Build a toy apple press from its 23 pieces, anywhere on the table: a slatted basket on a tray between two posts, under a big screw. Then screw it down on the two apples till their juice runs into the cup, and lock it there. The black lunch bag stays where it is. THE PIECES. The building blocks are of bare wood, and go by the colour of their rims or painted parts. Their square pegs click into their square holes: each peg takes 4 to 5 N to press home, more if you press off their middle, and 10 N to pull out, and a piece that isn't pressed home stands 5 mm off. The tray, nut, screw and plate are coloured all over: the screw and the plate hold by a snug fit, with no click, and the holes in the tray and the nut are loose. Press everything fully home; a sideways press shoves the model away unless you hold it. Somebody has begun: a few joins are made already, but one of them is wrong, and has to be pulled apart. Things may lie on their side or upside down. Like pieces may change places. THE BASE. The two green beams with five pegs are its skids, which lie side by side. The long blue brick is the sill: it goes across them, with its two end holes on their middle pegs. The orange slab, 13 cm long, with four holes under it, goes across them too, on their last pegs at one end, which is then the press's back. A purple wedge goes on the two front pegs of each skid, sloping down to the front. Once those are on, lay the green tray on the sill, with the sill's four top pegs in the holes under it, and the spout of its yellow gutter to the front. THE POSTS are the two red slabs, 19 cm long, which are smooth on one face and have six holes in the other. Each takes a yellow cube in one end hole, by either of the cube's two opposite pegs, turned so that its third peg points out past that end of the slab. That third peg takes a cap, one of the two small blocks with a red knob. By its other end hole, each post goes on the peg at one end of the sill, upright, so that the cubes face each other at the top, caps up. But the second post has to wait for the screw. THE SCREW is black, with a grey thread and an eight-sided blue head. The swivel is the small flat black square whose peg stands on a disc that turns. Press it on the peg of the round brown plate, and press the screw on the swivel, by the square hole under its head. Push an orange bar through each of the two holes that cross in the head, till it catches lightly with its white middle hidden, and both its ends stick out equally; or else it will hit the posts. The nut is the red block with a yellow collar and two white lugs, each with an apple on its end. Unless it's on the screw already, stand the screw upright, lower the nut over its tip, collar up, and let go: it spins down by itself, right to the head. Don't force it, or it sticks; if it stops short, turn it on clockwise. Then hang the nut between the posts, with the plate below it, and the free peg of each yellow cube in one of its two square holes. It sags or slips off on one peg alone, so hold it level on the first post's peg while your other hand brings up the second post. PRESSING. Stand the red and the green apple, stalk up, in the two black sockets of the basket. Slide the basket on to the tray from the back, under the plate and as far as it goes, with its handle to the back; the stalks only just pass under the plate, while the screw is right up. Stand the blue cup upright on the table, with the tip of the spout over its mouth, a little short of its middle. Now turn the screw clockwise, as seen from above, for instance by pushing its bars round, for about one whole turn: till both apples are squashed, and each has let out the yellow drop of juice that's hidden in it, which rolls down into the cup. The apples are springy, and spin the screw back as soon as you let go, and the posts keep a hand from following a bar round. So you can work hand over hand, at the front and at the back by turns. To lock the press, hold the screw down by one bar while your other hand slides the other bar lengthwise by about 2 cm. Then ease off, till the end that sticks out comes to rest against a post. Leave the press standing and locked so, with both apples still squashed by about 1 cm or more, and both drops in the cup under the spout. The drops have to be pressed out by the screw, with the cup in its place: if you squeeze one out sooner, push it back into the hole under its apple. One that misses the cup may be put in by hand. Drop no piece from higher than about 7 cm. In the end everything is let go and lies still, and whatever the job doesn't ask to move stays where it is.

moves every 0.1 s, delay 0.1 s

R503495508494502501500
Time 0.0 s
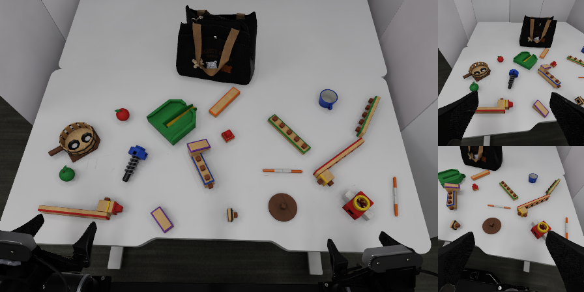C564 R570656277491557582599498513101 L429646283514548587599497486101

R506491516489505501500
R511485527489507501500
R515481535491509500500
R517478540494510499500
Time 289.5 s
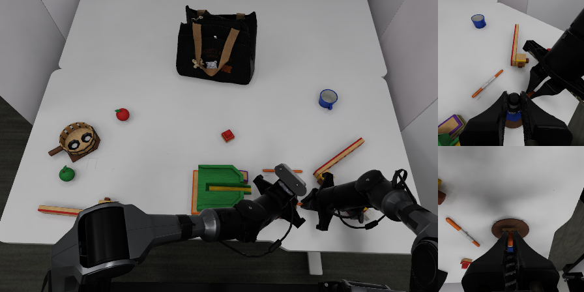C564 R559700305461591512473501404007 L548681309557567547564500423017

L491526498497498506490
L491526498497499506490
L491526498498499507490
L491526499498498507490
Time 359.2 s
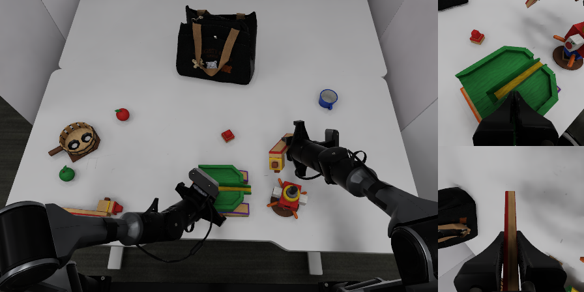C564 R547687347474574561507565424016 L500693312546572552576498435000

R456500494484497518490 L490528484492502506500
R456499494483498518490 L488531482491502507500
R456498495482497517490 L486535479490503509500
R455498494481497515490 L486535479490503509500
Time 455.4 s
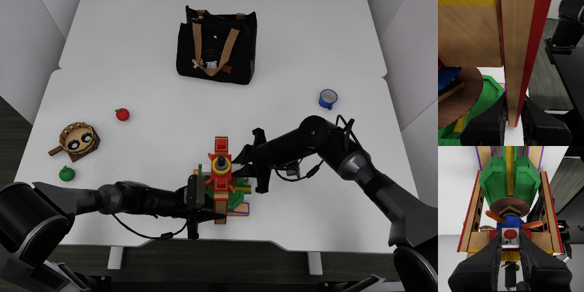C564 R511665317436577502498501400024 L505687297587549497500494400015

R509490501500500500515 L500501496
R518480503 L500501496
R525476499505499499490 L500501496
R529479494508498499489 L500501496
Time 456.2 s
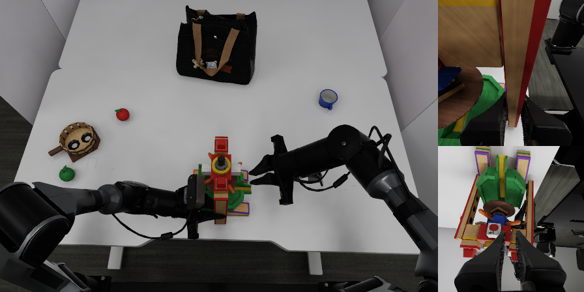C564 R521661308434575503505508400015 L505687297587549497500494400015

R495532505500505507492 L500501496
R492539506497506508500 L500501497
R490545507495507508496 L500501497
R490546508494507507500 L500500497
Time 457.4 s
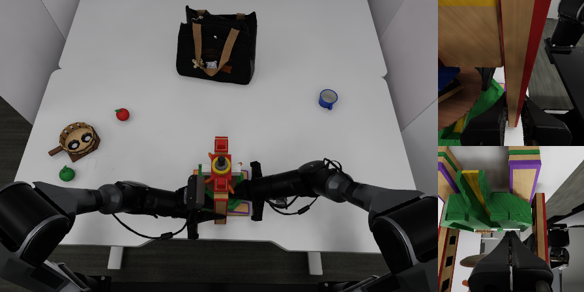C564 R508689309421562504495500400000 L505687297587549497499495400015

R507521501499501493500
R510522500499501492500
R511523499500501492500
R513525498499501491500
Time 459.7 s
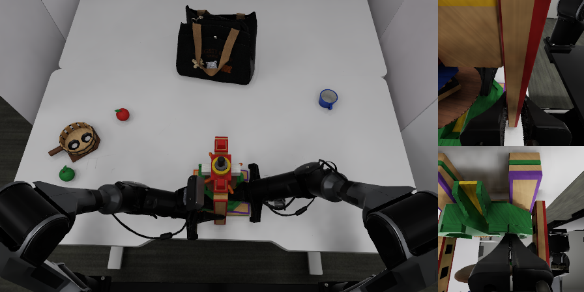C564 R508693308423564503496501400000 L505687297587549497499495400015

R519535496497502487500 L502504501
R519536496497502487500 L502505501
R520536496497502487500 L502504502500498501490
R520536495497502487500 L501504503
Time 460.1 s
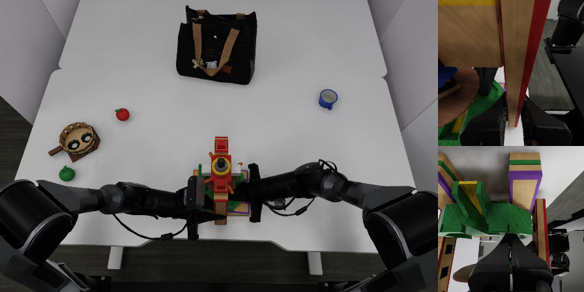C564 R508693308423564503496501400000 L505688297587548497499495400015

R520536495497502487500 L500503505501497501490
R520536496497502487500 L500504506502497501490
R519536496497502487500 L499503506502497501490
R519536496497502487500 L499502507503498502490
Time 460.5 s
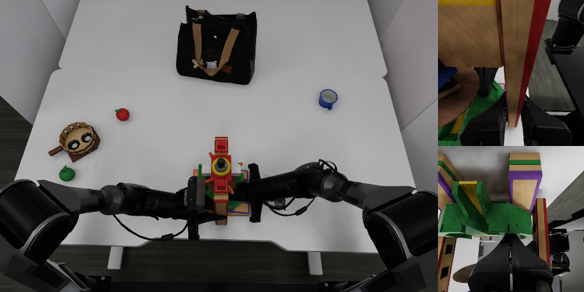C564 R508693308423564503496501400000 L505688297588548498500495400015

R519536496497502487500 L499500507503498502490
R520536496497502487500 L498499508503498502490
R520536495497502487500 L498499508503498502490
R520536495497502487500 L498499507503498502490
R519536496497502487500 L499499507503498502490
R519535496497502487500 L499500507503498502490
R519536496497502487500 L499500507503498502490
R520536496497502487500 L498499507503498502490
R520536495497502487500 L498499507503498502490
R520536495497502487500 L498500507503498502490
R519536496497502487500 L498500507503498502490
R519535496497502487500 L499500507503498502490
R519536496497502487500 L499499507503498502490
R520536496497502487500 L498500507503498502490
R520536495497502487500 L498500508503498502490
R520536495497502487500 L498499507503498502490
R519536496497502487500 L499499507503498502490
R519535496497502487500 L499500507503498502490
R519535496497502487500 L498500507503498502490
R520536496497502487500 L498499507503498502490
R520536495497502487500 L498500507503498502490
R520536495497502487500 L499500507503498502490
R519536496497502487500 L499499507503498502490
R519536496497502487500 L498500507503498502490
R519536496497502487500 L498500508503498502490
R520536495497502487500 L498499507503498502490
R520536495497502487500 L499499507503498502490
R519536496497502487500 L497499504501499502490
R519535496497502487500 L495498502500499502490
R519536496497502487500 L496498502
R520536496497502487500 L496498501
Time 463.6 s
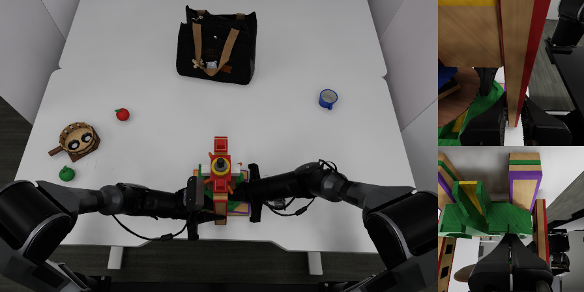C564 R508693308423564503496501400000 L505688297588548498500495400015

R520536495497502487500 L496498502
R520536495497502487500 L497499504
R519536496497502487500 L498499505
R519535496497502487500 L498498506502498501490
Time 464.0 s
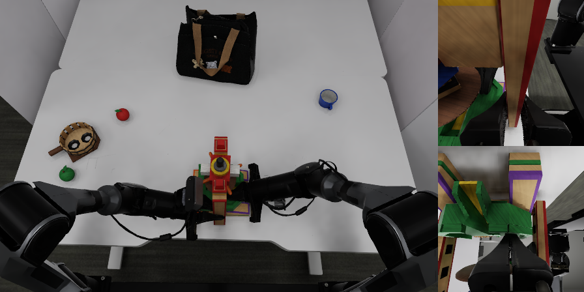C564 R508693308423564503496501400000 L504687297587549497500495400015

R519536496497502487500 L498498507503498501490
R520536496497502487500 L499498507504498501490
R520536495497502487500 L500499508504498500490
R520536495497502487500 L501499508504498500490
R519536496497502487500 L503499508504498500490
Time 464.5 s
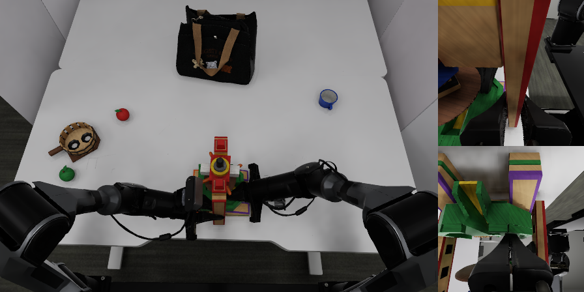C564 R508693308423564503496501400000 L504688297587549498500495400015

R519535496497502487500 L503499508504498501490
R519536496497502487500 L502499509503498501490
R520536496497502487500 L501499509503497501490
R520536495497502487500 L501499509503497500490
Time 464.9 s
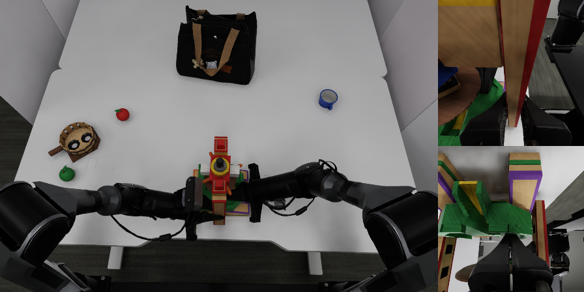C564 R508693308423564503496501400000 L504688297587549498500496400015

R519536495497502487500 L501499509503498501490
R519536496497502487500 L501499509503498501490
R519535496497502487500 L501499509503498501490
R520536496497502487500 L501499509503498501490
R520536495497502487500 L501499509503498501490
R520536496497502487500 L501499509503498501490
R519536496497502487500 L501499509503498501490
R519535496497502487500 L501499509503498501490
R520536496497502487500 L501499509503498500490
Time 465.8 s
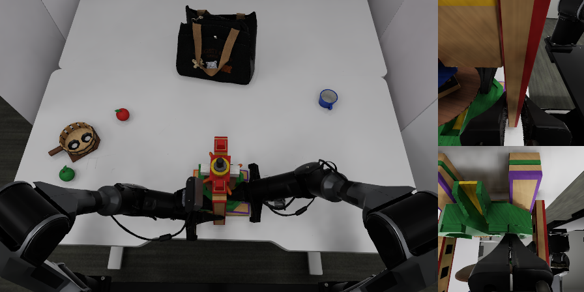C564 R508693308423564503496501400000 L504688297587549498500496400015

R520536495497502487500 L501499507502498500490
R520536495497502487500 L501498507
R519536496497502487500 L500498507
R519536496497502487500 L500498507
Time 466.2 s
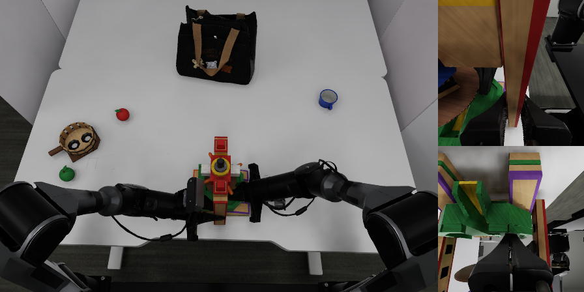C564 R508693308423564503496501400000 L505688297587549498500497400015

R519536496497502487500 L500497505500499499490
R520536495497502487500 L500496502498499499490
R520536495497502487500 L499495503
R519536496497502487500 L499494503
R519535496497502487500 L499494504
R519536496497502487500 L499494505
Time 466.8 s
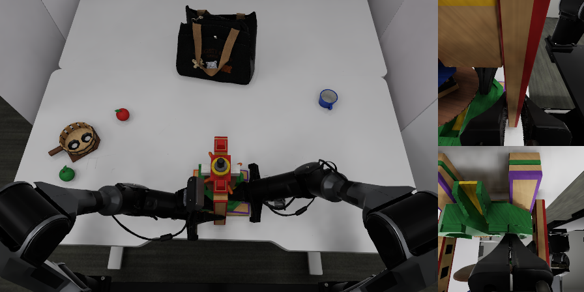C564 R508693308423564503496501400000 L505688297587550498500496400015

R520536496497502487500 L499494506501498499490
R520536495497502487500 L499494507
R519536495497502487500 L499495507502498499490
R519536496497502487500 L499496508503498499490
R519535496497502487500 L499497508503498499490
R520536496497502487500 L500498508504498499490
R520536495497502487500 L500498508504498499490
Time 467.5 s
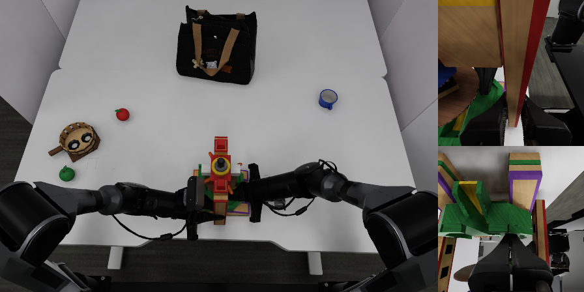C564 R508693308423564503496501400000 L505688297587550497499496400015

R519536495497502487500 L499498509503498499490
R519536496497502487500 L499499508
R519535496497502487500 L499498504
R520536496497502487500 L499498504
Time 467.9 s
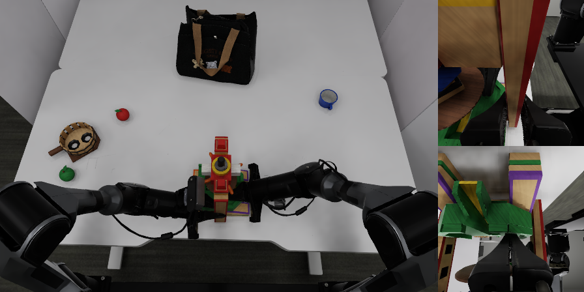C564 R508693309423564503496501400000 L505688298587549499500499400015

R520536495497502487500 L499498505
R520536495497502487500 L499498504
R519536496497502487500 L499499504
R519535496497502487500 L499499504
R519535496497502487500 L499498504
R520536496497502487500 L499498504
R520536495497502487500 L499498504
R520536495497502487500 L499499505
R520536496497502487500 L499498505
R519535496497502487500 L499498504
R519535496497502487500 L499499504
R520536496497502487500 L499499504
R520536495497502487500 L499499504
R520536495497502487500 L499498504
R519536496497502487500 L499498504
R519535496497502487500 L499499504
R519535496497502487500 L499499504
R520536495497502487500 L499499504
R520536495497502487500 L499499504
R520536496497502487500 L499498504
R519535496497502487500 L499499504
R519535496497502487500 L499499503
R519536493497501487500 L499498508502497500490
R519537490496500487500 L500498513504496500490
R519537489496500487500 L499497518505495500490
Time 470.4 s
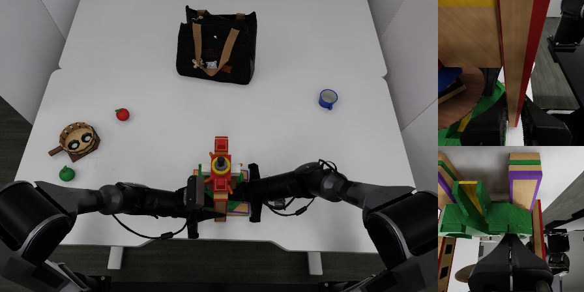C564 R508693309423564503496501400000 L505688298587549500501499400015

R519537488496500487500 L498496522505494500490
R519537486495499487500 L497494526504492500490
R519537483495498487500 L496493531505491501490
R519537484495498487500 L496494530505491501490
R519537484495498487500 L496494529505491500490
R519537484495498487500 L497493529505491500490
R519537484495498487500 L497493529505492500490
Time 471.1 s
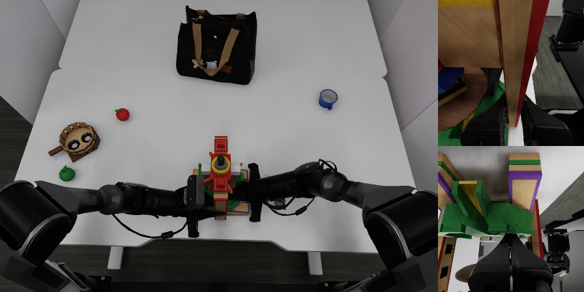C564 R508693309423564504496501400000 L505688299587549501501501400015

R519537486495499487500 L497495521503494500490
R519536489496500487500 L499496515502496500490
R519536490496500487500 L499497512502496500490
R520536491496501487500 L499498509501497500490
R520536492497501487500 L500498506501498500490
R520536493497502487500 L500499504500499500490
R520536494497502487500 L500499501
R520536495497502487500 L501500499499500500490
R520536496497503487500 L501500496499501500490
R521536496497503487500 L501500496
R520536496497502487500 L501500497
R520536495497502487500 L501500497
R520536495497502487500 L501500497
R520536495497502487500 L501500497
R520536495497502487500 L501500497
R520536495497502487500 L501500497
R520536495497502487500 L501500497
R520536495497502487500 L501500497
R514525497497502490500 L501500497499501500519
R509515499498502494500 L501500497499501500519
R504507500498502497500 L488493496499501500514
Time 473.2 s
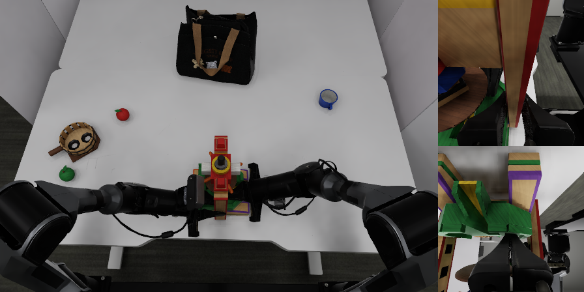C564 R508693309424564504496501400000 L505687300587549502502502400025

R499498501499502500500 L474489491
R504492502499502501500 L464484488498502501500
R508486503500501501500 L460482487497502501500
R508488501 L472489486496502501500
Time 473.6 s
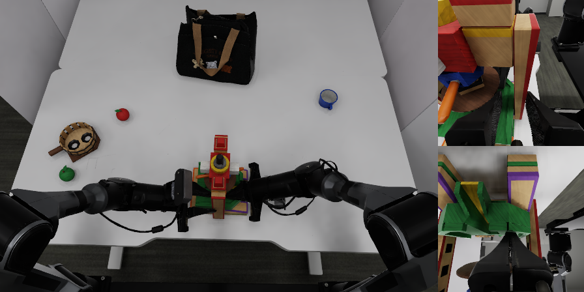C564 R508691309423564504495500400000 L497682302588548505503504400033

R517484500 L472491485496502502500
R525478501 L469491482496502502500
R522483501500500499500 L476495481495503502500
R523489499504495495500 L481503487499499503500
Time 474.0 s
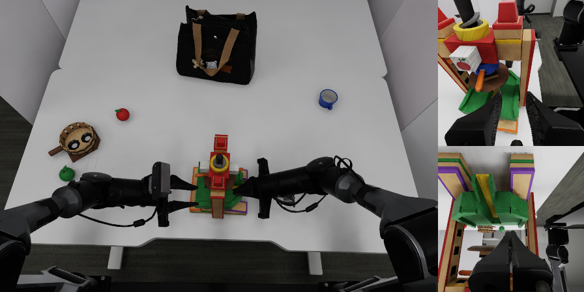C564 R513685309423563505495501400000 L487676305588548509506506400033

R524491501508491493500 L484509495503493505500
R527492503512488490500 L481512504506488507505
R527495503513486488500 L479514512509485509505
R526497503514485488500 L477515517509484510506
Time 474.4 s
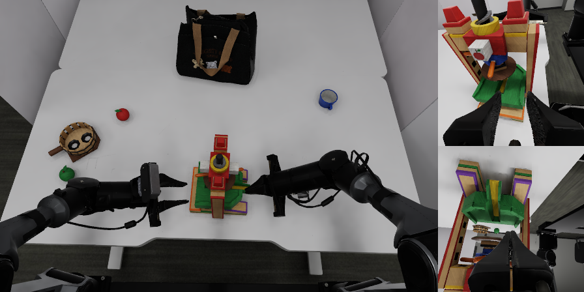C564 R521681309427569503506510401000 L481676307584550521515514402036

R526498503514485487500 L476516518509484512500
R526497503514485487500 L475517520508484514505
R526497504515485487500 L474517521507484515500
R526497505515485488500 L473518522505485516506
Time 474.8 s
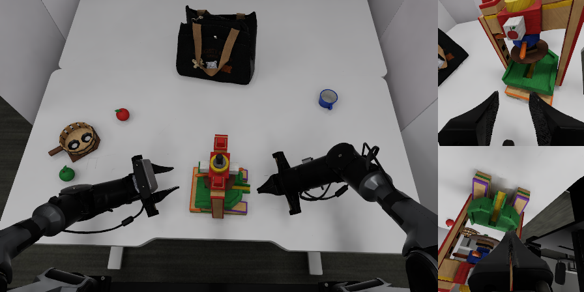C564 R528680309437578502525522406000 L473678318571554545532531411043

R526497505516485488500 L473518522503486517505
R519498505511490491500 L483515512500491512500
R519498505511490491500 L484515514498492513500
R520498506512489490500 L482516517497491514500
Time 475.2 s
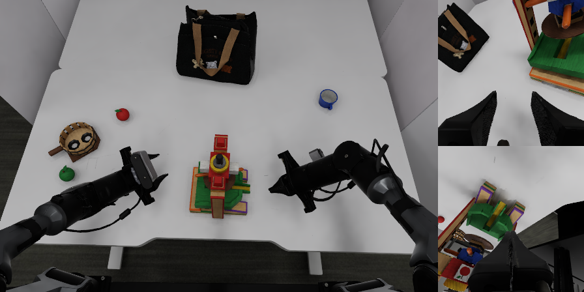C564 R535679309446584504541530414000 L464681328553560560541543420048

R517498506510491492500 L485515513497493512500
R518498506511490492500 L483516515495492513508
R520497506512489491500 L481517518493490514508
R518497506511490492500 L485516514493492512500
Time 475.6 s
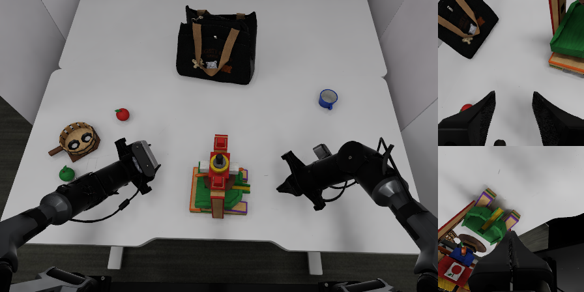C564 R540678310453588507554535423000 L457683336537567565544549424053

R519497506511490491500 L483517515491492511505
R520497506512489490500 L481518518489491511500
R517497506511490492500 L484516515490492510500
R519497506511490491500 L481516517488491508500
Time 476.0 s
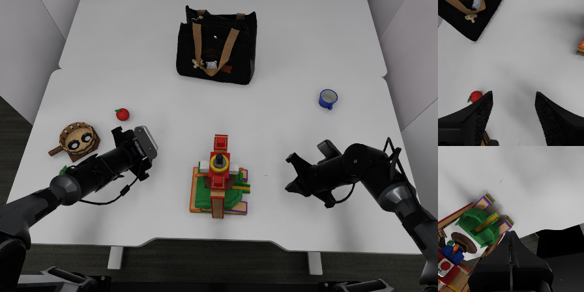C564 R545677310460591511566537434000 L451685344520574564546550427059

R520497507512489490500 L478517519486490508500
R518498506511491492500 L481516516487491506500
R519499505511490491500 L481516516486491503505
R520499506512489491500 L478517519484491502505
